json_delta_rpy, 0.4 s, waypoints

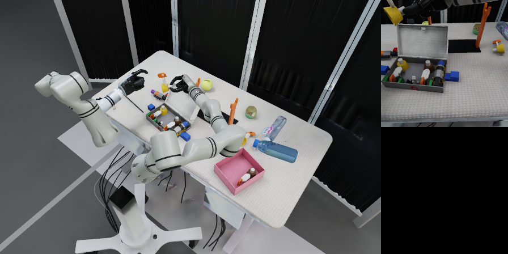R 402 133 225, -61 79 -8, 79 61 3, 16, tips -15 99 105, -32 115 132, -29 87 77, -41 86 60, -60 81 54. L 335 229 281, 38 -63 68, 87 49 -3, 51, tips 19 89 119, 43 130 141, 36 84 80, 49 85 63, 64 81 53. Camera -328 -574 1150, 50 40 -77, 63 -78 0

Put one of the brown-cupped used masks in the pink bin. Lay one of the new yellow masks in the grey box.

{"right": {"position": {"x": -19.8, "y": -9.7, "z": -36.7}, "rotation": {"roll": -18.6, "pitch": -17.4, "yaw": 17.3}, "grip": 0.00, "thumb": {"thumb_x": 0.0, "thumb_y": 0.0, "thumb_z": 0.1}}, "left": {"position": {"x": -0.3, "y": 0.6, "z": -2.6}, "rotation": {"roll": 0.1, "pitch": 0.5, "yaw": 0.0}, "grip": 0.57, "thumb": {"thumb_x": -0.2, "thumb_y": 0.6, "thumb_z": -0.7}, "index": {"index_x": 0.0, "index_y": -0.3, "index_z": 0.0}}}
